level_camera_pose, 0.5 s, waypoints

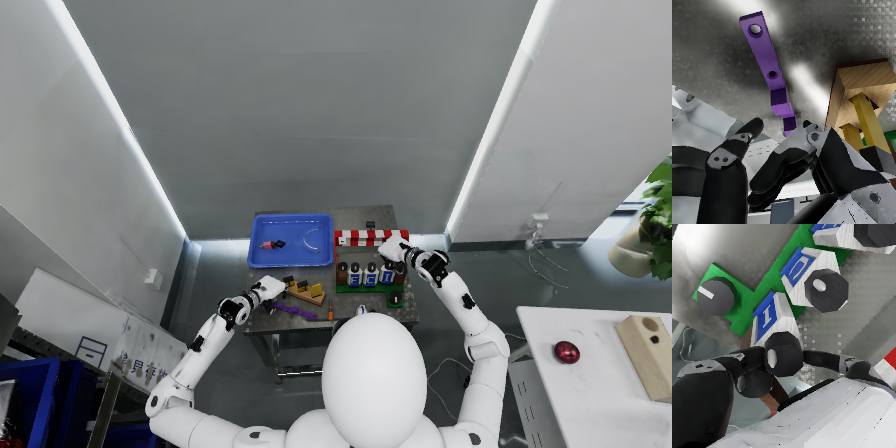R 173 971 606, -3 99 10, -61 -10 78, 28, tips -5 110 212, -5 156 204, -15 117 145, -33 120 143, -51 125 142. L -194 1073 516, 50 84 -21, 48 -7 88, 38, tips 86 96 177, 88 163 183, 74 120 126, 90 121 117, 107 125 111. Camera 1117, 0 78 63, 100 0 0
R543743401497599510439490578028t500500500i500500500m500500500r500500500l500500500 L451768379550584479548493588038t500500500i500500500m500500500r500500500l500500500

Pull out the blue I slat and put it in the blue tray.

R544722401496599511439489579000 L477745375571571497549454574056t500496500i500504501
